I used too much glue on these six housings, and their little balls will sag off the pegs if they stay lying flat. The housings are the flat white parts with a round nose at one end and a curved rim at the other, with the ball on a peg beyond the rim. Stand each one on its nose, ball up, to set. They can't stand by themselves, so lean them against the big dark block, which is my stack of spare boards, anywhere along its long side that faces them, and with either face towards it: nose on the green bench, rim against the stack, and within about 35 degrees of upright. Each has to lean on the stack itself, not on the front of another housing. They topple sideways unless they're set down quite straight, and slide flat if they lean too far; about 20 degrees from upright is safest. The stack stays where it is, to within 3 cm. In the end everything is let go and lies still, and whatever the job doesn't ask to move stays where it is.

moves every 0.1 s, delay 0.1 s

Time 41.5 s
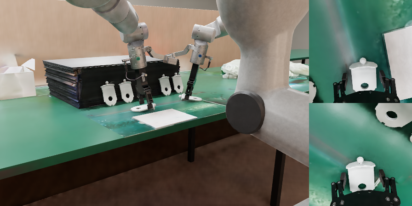C514 R535569536480598507528499596070e622474520 L493568498514599507543501410069e467473422

R499505498e494492504 L501505499
R499503498e494490504 L501504499
R498499501 L500502500
R498499500500500500460 L500501499499500500460
R499500498499500500460 L500501499499500500460
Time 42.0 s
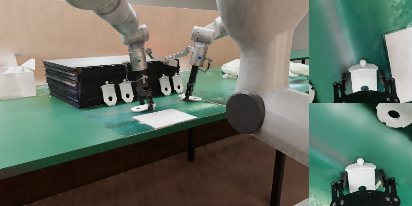C514 R535570536480598507528499596065e621472521 L493569498514599507543500410064e467474423

R500500499499500500460 L500501499500500500460
R500500499500500500460 L500501500500500500460
R500500500500500500460 L500500499500500500460
R500500499500500500460 L500500499500500500460
R500492499 L500492500
